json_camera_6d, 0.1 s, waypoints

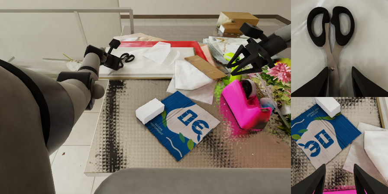R 293 -94 484, -67 49 56, 5 -72 70, 40. L -146 -181 804, 41 1 91, 83 40 -38, 34. Base. Camera 482, 0 -69 -72
{"right": {"position": [0.293, -0.094, 0.484], "rotation": [-0.742, -0.491, -0.457, 0.047, -0.717, 0.695], "gripper": 0.040}, "left": {"position": [-0.146, -0.181, 0.804], "rotation": [0.366, -0.918, -0.152, 0.834, 0.396, -0.384], "gripper": 0.034}, "base": [0.000, 0.000, 0.000]}

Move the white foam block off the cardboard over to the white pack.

{"right": {"position": [0.294, -0.095, 0.484], "rotation": [-0.739, -0.493, -0.458, 0.043, -0.714, 0.699], "gripper": 0.042}, "left": {"position": [-0.150, -0.182, 0.804], "rotation": [0.366, -0.918, -0.152, 0.834, 0.396, -0.384], "gripper": 0.035}, "base": [0.000, 0.000, 0.000]}
